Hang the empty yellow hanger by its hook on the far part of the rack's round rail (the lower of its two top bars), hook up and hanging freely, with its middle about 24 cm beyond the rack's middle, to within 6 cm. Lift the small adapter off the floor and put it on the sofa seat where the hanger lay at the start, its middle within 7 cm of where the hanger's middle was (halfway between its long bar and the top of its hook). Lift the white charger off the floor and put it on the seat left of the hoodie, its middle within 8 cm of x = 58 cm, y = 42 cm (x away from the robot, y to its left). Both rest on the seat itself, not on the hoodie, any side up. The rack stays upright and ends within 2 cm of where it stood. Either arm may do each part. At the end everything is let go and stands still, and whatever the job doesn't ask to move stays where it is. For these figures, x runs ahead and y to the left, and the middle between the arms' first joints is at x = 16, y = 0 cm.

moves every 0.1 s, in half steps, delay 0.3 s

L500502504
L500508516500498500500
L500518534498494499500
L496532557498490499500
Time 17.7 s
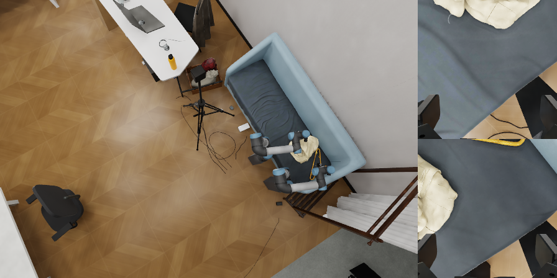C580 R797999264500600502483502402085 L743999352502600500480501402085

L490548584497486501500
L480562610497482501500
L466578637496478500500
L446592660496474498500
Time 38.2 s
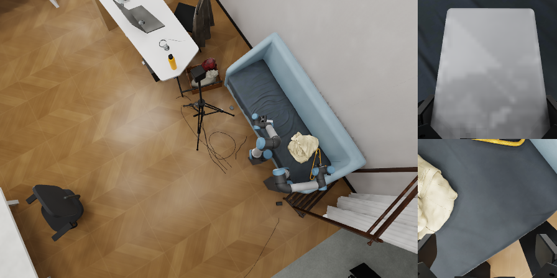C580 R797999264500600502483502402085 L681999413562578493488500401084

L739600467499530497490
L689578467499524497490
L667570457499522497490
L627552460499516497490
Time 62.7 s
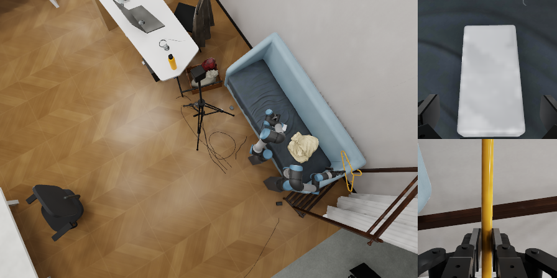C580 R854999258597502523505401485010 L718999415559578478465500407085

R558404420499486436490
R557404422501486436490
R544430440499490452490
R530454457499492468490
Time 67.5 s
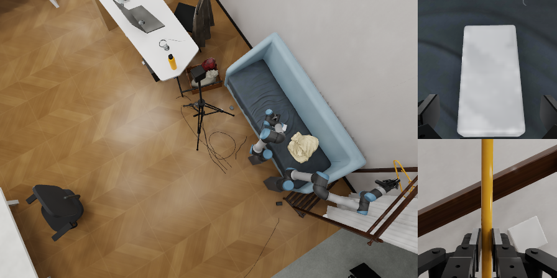C580 R916948241584491553515410459010 L718999415559578478465500407085

R474478527
R474482527500496500490
R474486527498496499490
R474494527
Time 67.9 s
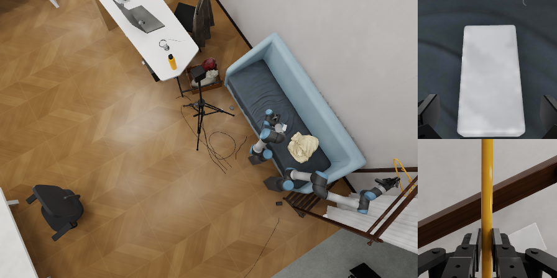C580 R914945244584490553515410459010 L718999415559578478465500407085

R474500527496496498490
R475506525496496495490
R476508523494496494490
R483510514490496492490
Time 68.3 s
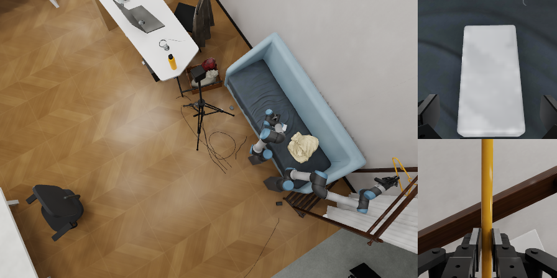C580 R911944246583490554516410460010 L718999415559578478465500407085

R490512506488496489490
R498512495483494486490
R506514485479494484490
R509514484483496486490
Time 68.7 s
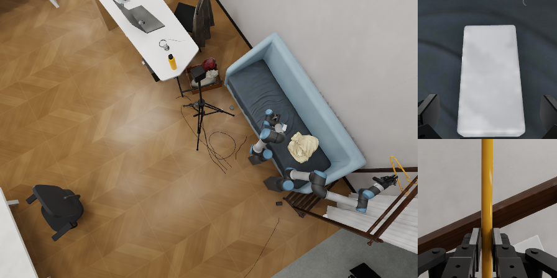C580 R909946248583490556514409462010 L718999415559578478465500407085

R512514482483496486490
R515512481484496487490
R515512481484496487490
R515512481484496487490
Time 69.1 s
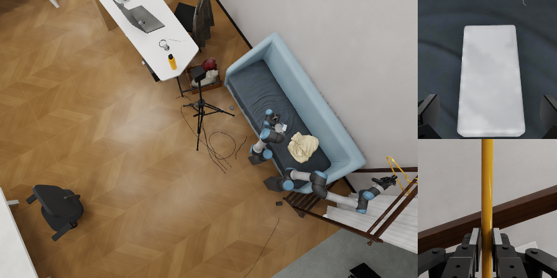C580 R910947247581489558509405469010 L718999415559578478465500407085

R514512483486496488490
R514512483485496490490
R511510483487498491490
R510510485489498492490
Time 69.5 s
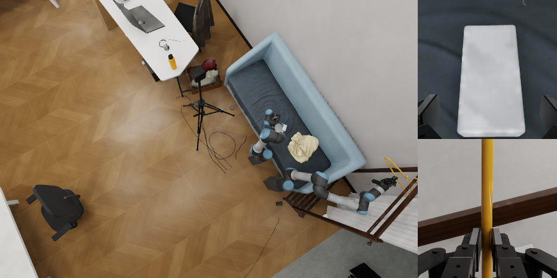C580 R911948245579489560505403476010 L718999415559578478465500407085

R509508487489498492490
R509508487490498492490
R508506489490498492490
R508506489492498493490
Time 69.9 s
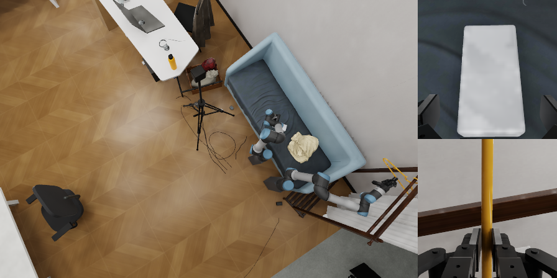C580 R913950243578489562501402481010 L718999415559578478465500407085

R508506490492498493490
R507506492494498494490
R506506494494498494490
R506504494496498495490
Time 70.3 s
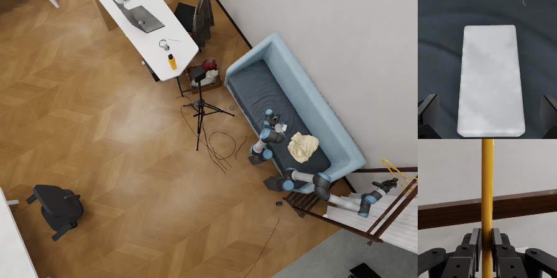C580 R914950242577489563498401485010 L718999415559578478465500407085

R506504494495500497490
R506504494495500497490
R506504494
R506504494495498497490
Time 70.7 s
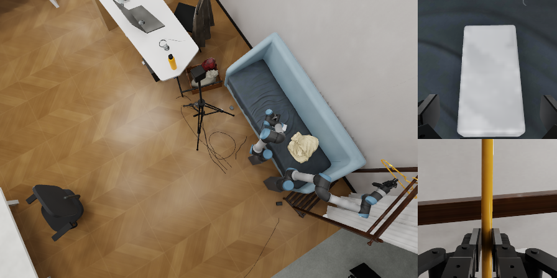C580 R914951241576489564496401488010 L718999415559578478465500407085

R506504494
R506506494496498495490
R506506494496498495490
R506506494496500495490
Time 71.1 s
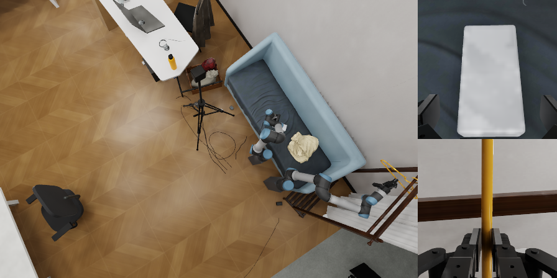C580 R915951240576489564494401490010 L718999415559578478465500407085

R506504494
R505504496
R502502496
hold
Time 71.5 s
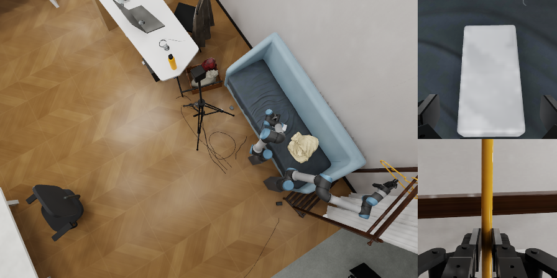C580 R915952239575489565493401491010 L718999415559578478465500407085

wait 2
R500504500
R502506501
R502508501
R502508501
R502508501
R500510500
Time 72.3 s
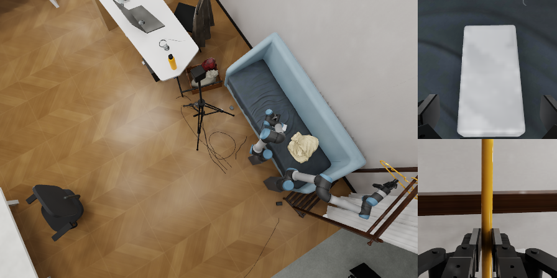C580 R916952239575489565492401492010 L718999415559578478465500407085

R500510500
R500510500
R500508500
R499508502
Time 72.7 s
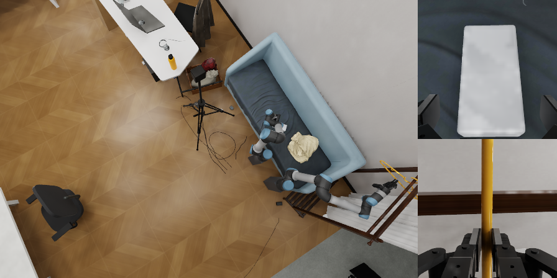C580 R916953239575489565492401492010 L718999415559578478465500407085

R499508502
R499506502
R499506502
R499506502
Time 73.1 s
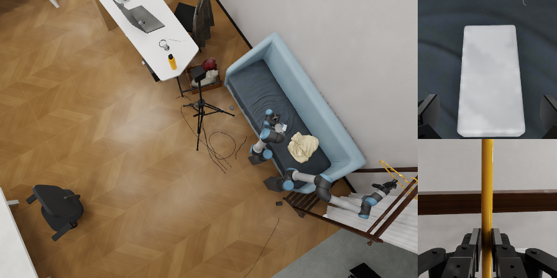C580 R916954239575489565492401492010 L718999415559578478465500407085

R500500500
hold
hold
hold
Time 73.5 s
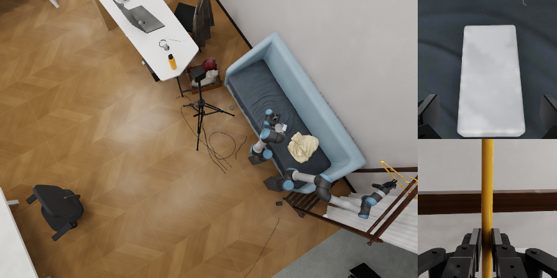C580 R916955239575489565492401492010 L718999415559578478465500407085

R500500500500500500540
R500500500500500500540
R500500500500500500540
R500500500500500500540
R500500500500500500540
